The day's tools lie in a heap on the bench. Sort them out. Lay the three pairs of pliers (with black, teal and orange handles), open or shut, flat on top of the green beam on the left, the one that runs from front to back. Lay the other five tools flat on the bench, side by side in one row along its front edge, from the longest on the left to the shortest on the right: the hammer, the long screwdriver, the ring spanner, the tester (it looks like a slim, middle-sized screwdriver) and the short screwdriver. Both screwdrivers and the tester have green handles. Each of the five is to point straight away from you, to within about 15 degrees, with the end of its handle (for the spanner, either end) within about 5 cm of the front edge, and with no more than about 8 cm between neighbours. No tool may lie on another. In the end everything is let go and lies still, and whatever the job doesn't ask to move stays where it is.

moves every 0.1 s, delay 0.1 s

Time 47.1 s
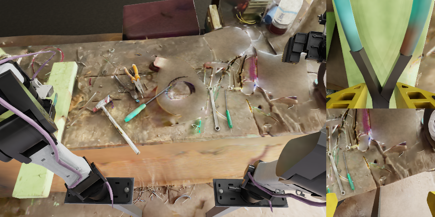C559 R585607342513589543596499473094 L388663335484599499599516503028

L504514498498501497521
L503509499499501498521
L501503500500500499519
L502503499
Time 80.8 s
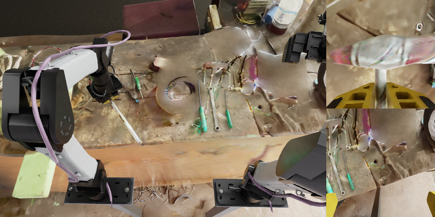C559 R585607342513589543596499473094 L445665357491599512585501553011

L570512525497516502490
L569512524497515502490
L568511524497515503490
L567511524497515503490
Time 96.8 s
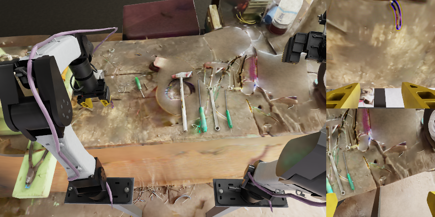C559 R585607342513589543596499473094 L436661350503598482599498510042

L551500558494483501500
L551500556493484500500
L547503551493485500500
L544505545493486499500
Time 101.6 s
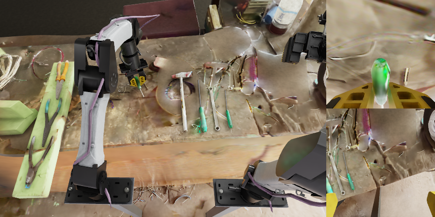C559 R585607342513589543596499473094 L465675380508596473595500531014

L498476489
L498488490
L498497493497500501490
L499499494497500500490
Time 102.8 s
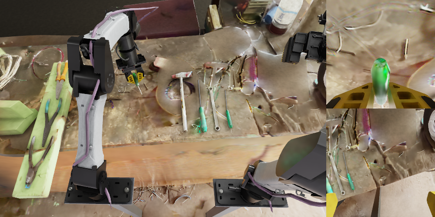C559 R585607342513589543596499473094 L465667377508596473595501531014

hold
L507500499500507501490
L514500496500514501490
L526500492500527502490
L536502489500537502490
L540503486500543503490
L539506485499546504490
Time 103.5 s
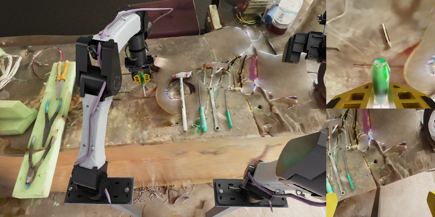C559 R585607342513589543596499473094 L473665374500596473600501507014

L536508486499547505490
L535509488499548505490
L535510488499548505490
L535510488500548505490
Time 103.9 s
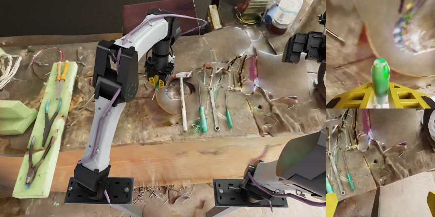C559 R585607342513589543596499473094 L488664369486597479592505460014

L535510488500548505490
L536509490501548504490
L538510492502548504490
L540510495503549503490
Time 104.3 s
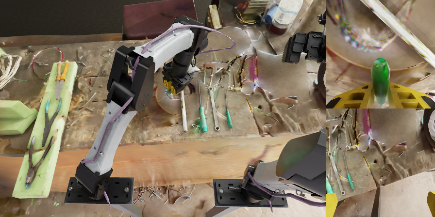C559 R585607342513589543596499473094 L500664362475596489562508422014

L542510496504549502490
L543511497504549501490
L544510497504549501490
L544510497504549501490
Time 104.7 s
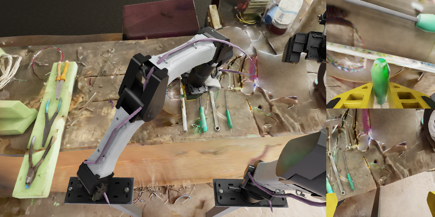C559 R585607342513589543596499473094 L513664357472596505518510402014

L545510496504549500490
L546509495504549500490
L547508494504549499490
L549504494505549497490
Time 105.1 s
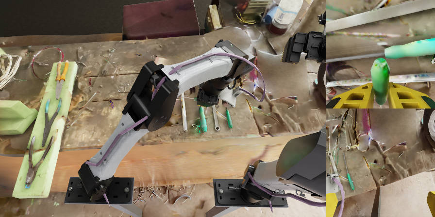C559 R585607342513589543596499473094 L526666353477596519471512405014

L550502494505550496490
L552498494505550495490
L555493495505550493490
L556490494505550492490
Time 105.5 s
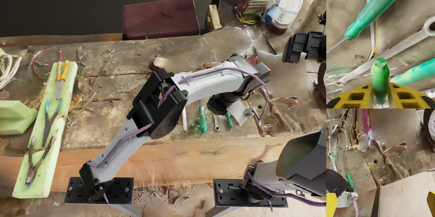C559 R585607342513589543596499473094 L538669348488596527430512429014

L557493491504551492490
L558497489503551491490
L554507488502546491490
L549517489501541492490
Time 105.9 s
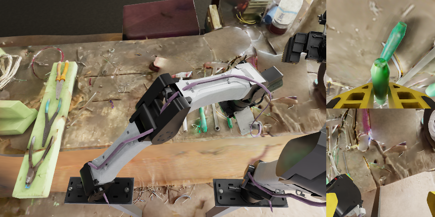C559 R585607342513589543596499473094 L552669345505595530406515469014

L536525492501529494490
L525532495500519495490
L517531496499511497490
L513525497499507497490
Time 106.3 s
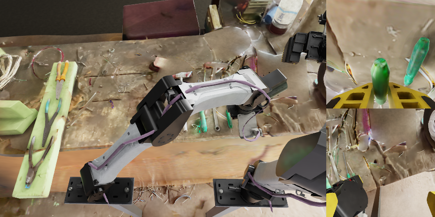C559 R585607342513589543596499473094 L559671343517594528402519495014

L513518498499504497490
L511514498499503497490
L510513498499503497490
L510513497499502498490
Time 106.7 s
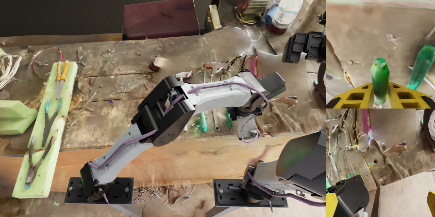C559 R585607342513589543596499473094 L560674343518594528402520497014

L508513497499502498519
L505511497499501499519
L503505498499501500516
hold
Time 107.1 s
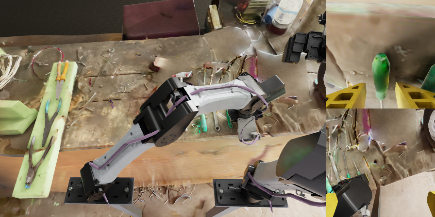C559 R585607342513589543596499473094 L562677342520594527402521499031

hold
L501498500
L501497501
L500497500
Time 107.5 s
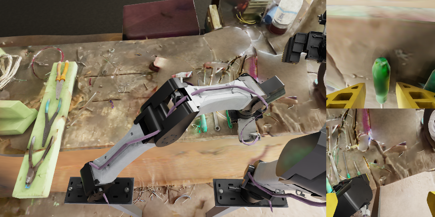C559 R585607342513589543596499473094 L562678342520594526402521499032

L499498500
L498499500
hold
hold
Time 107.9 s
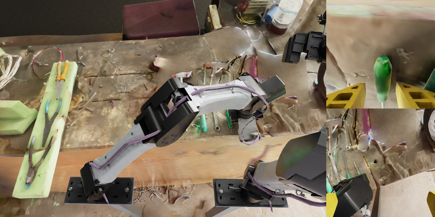C559 R585607342513589543596499473094 L562677342520594526402521499032

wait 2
L498491498
L496482495
L495473493
L494463492
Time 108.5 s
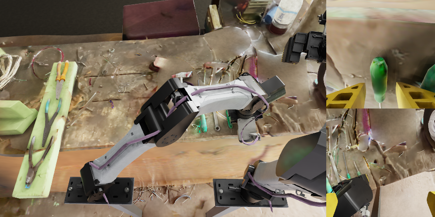C559 R585607342513589543596499473094 L561677341518595525402519499032

L483451493499491497500
L472441496498482496500
L452437499494467495509
L434442501491456497509
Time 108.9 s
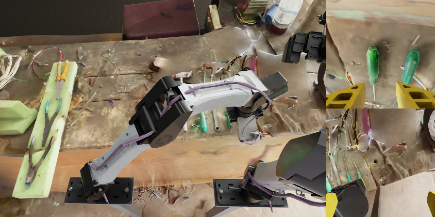C559 R585607342513589543596499473094 L557668339517595524402519492034

L421451504487448497511
L415457506486443496506
L415460503485441494509
L418459499486441492506
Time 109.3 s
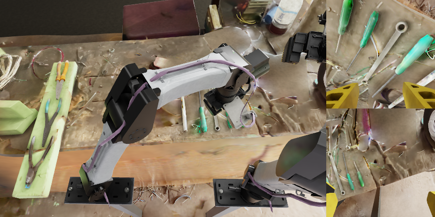C559 R585607342513589543596499473094 L535653342509597521418519446047

L421458497487442489509
L422459496488442488507
L423460496490442486510
L425461496492443485506
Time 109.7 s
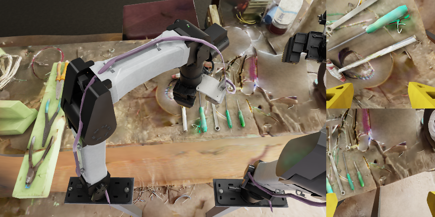C559 R585607342513589543596499473094 L511640344508599514463517409059

L426462496494444485509
L427463496495445484506
L428464496497445484509
L428466496499446484506
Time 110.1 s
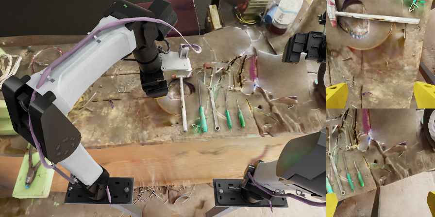C559 R585607342513589543596499473094 L486627347515597518521514403070

L429466496501447484510
L430467496503447484507
L430467497506448485509
L432465498508448486506
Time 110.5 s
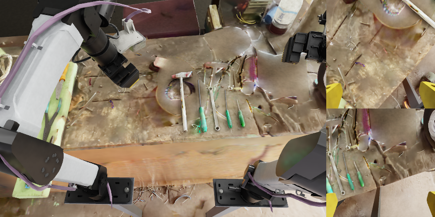C559 R585607342513589543596499473094 L461616348516594529571510430082

L435463500511451488508
L438461502513453490506
L451468501512462493506
L463474501510470495500
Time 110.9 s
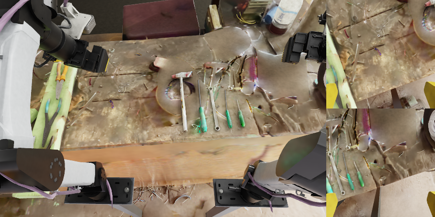C559 R585607342513589543596499473094 L439606349507590543597505475092

L479484499507482497500
L488489499506489499500
L493492499504493500500
L495493499504495501500
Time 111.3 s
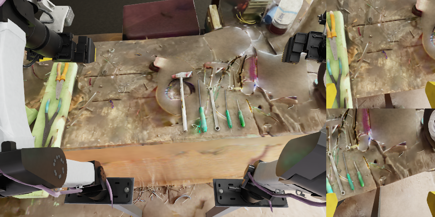C559 R585607342513589543596499473094 L433603350502588547600502492094

L495493499504496501500
L494493499504496501500
L495493499504497501500
L496494499504498502500
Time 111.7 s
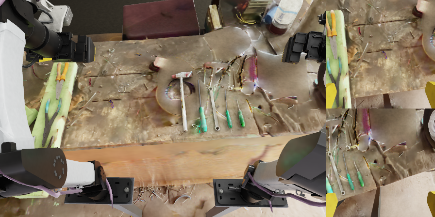C559 R585607342513589543596499473094 L433602349502588548600501495094

L497496501503499501500
L498499503
L499501503
L500502503
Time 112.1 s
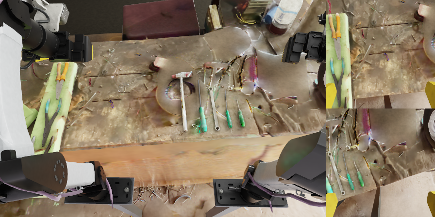C559 R585607342513589543596499473094 L432600349500586551600502496094

L500503502
L500503501
L500503501
L500503500
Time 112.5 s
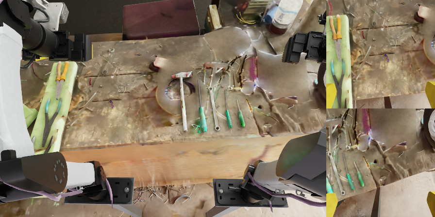C559 R585607342513589543596499473094 L432600349500586552600502496094

L500503500
L500503500
L500502500
hold
hold
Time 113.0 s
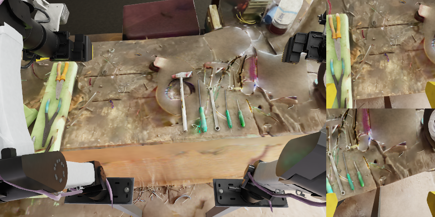C559 R585607342513589543596499473094 L432601349500586551600502496094

hold
hold
hold
hold
